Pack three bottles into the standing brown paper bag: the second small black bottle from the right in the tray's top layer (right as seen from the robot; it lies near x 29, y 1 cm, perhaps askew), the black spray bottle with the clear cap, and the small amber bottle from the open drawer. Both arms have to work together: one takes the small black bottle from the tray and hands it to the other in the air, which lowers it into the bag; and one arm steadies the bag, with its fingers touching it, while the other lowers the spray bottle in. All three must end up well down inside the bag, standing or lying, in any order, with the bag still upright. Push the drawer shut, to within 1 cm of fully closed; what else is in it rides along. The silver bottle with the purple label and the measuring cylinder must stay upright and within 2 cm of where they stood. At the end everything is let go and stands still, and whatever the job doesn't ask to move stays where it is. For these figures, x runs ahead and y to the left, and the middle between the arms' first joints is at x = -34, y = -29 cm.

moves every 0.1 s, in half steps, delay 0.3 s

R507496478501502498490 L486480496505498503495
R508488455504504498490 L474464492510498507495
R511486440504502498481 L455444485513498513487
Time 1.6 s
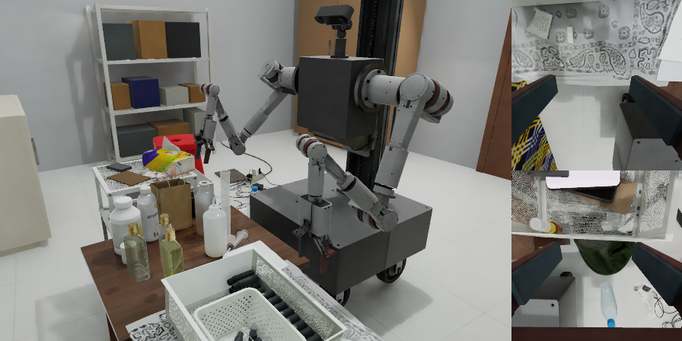C520 R434635632480596483444503583079e473631684 L532648457502600501446500584078e586626485

R511484436504502498487 L443430481516496515489
R514484435504504498481 L424444474524496518480
R514484435502504497488 L410464469531498523486
R513486434503502495481 L406490469532498524479
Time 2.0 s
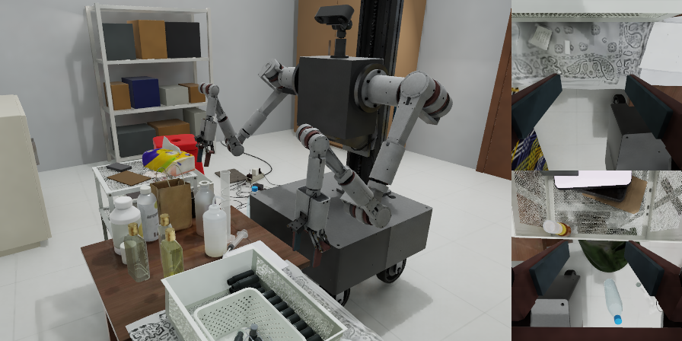C520 R437635624482598487446501584062e471629675 L525639455495599509444490582068e579621483

R513488434505504496487 L404508470533498522487
R505504448503504499489 L425524484526500515486
R499520461 L443534496517500511493
R493528478 L462548511508500506500
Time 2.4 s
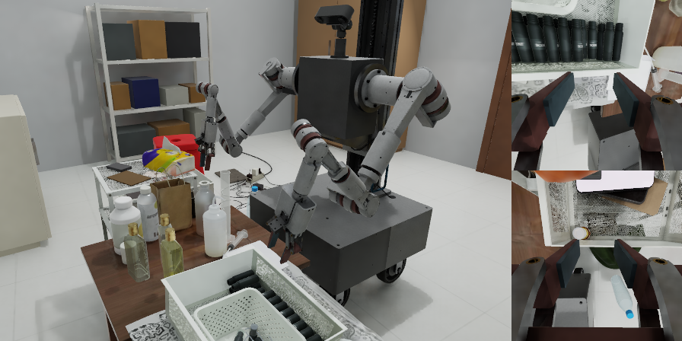C520 R441633609487599492449500586035e470626661 L502634448475591534447458574039e569610478

R488534492 L477556523
R489518498 L486552524
R493502500 L490546522
R494494498 L497526512
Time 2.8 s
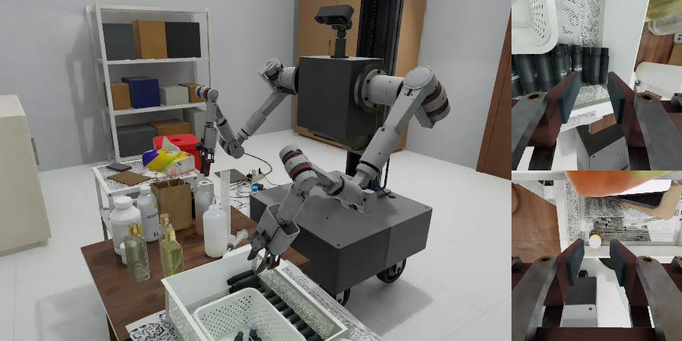C520 R441638603486599492449500586032e472627658 L493641448469586540449450570032e567607477

R494494498 L503510507
R491494499 L503502502
R493494500 L502504501
R496496499 L502504501
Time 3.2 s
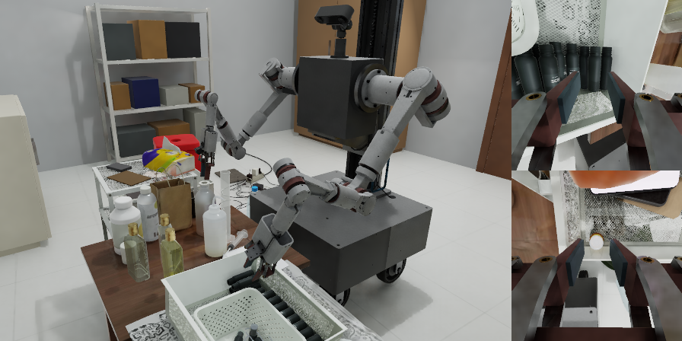C520 R441640603487599492448500586032e473628659 L491648451470586541449450569032e568610480

R497498498 L503502502
hold
hold
hold
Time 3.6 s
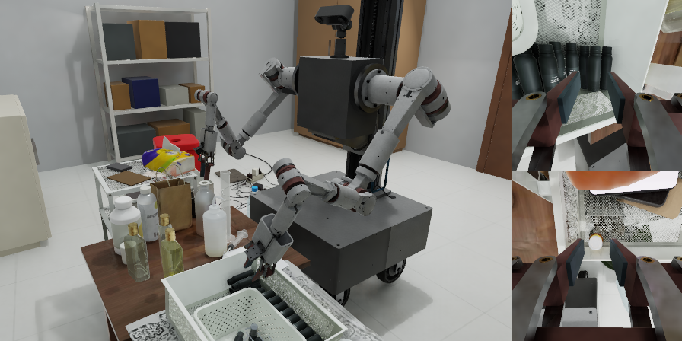C520 R441640603487599492449500586032e474628659 L491648452470586541449450570032e568611480

R501522498 L498518511
R499544497497500505500 L497536522500502500500
R501546498 L498538525
R502542501 L496534521500502500500
R500538500 L496530517
R500532500 L496526514
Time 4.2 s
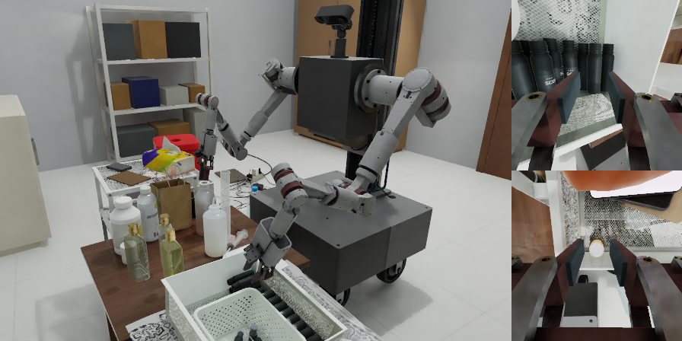C520 R440646602484598490449500586032e476630662 L490653455471587541450450570032e569613482

R502520501500500500494 L494522513
R501508503500500500494 L494520513
R500502500500500500487 L496514507500502500494
R500502500500500500487 L498506503500502500494
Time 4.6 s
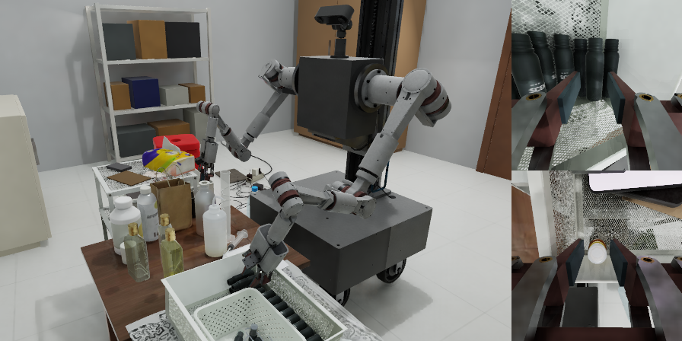C520 R440652601484598490449500586031e480633665 L489658457471587541450450571032e570615484

R500500500500500500487 L499502502501500498487
R500500500500500500487 L500500500500500500487
R500500500500500500494 L500500500500500500487
R500500500500500500494 L502500501500500500488
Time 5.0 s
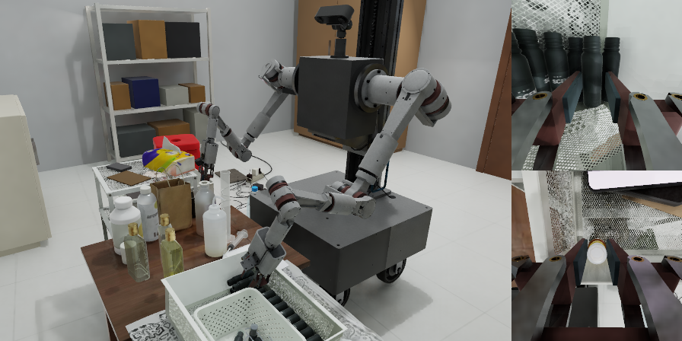C520 R440652602484598490449500586023e480633666 L488661458471587541451450571026e570616485

R500500500500500500494 L500500500500500500494
R500500500500500500504 L500500500500500500494
L500500500500500500494
R500478500 L503480495500500500504
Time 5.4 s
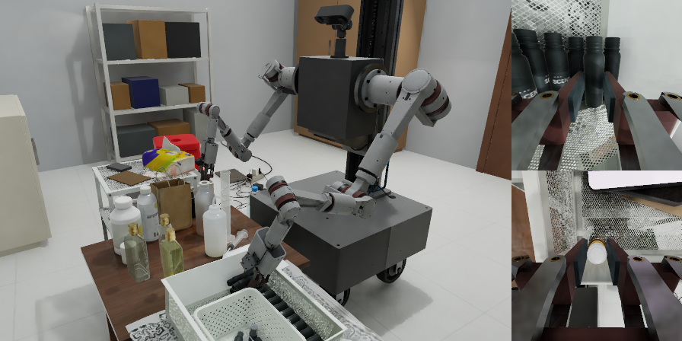C520 R440652602484598490449500586023e480633666 L488661458471587541451450571022e570615485

R500456500 L507458490
R499436497497500505500 L503446488
R498420496494500508500 L503442488
R497408493493500510500 L498422484
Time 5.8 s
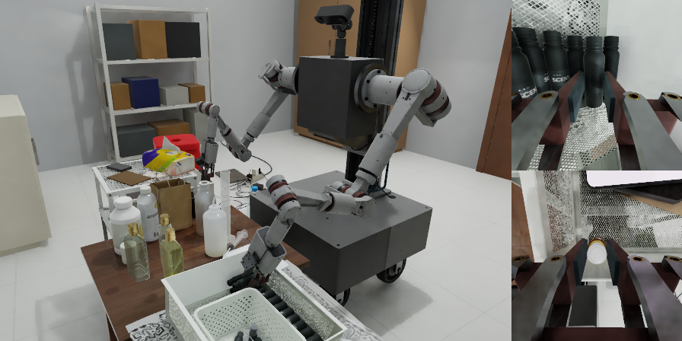C520 R440651603484598491449499586023e479632665 L489659458471587541451450571022e569615485

R497402493492500512500 L495406482
R500408486491510511500 L488398492498502503500
R502416475488520507500 L482396502497504508500
R506430466484538502500 L478412514490518527500
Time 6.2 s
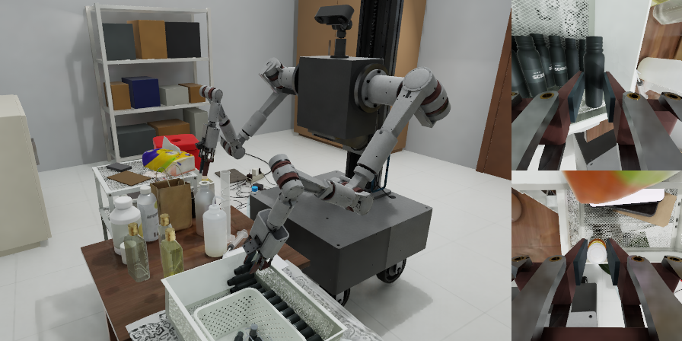C520 R440633603479597488449499586023e472627658 L490645456472587542450450571022e566610482

R505446463482554498500 L477432523483530544500
R507450457482556495500 L475440531482532548500
R508454455482556495500 L473444537482532548500
R499462454482558495500 L472444542484532547500
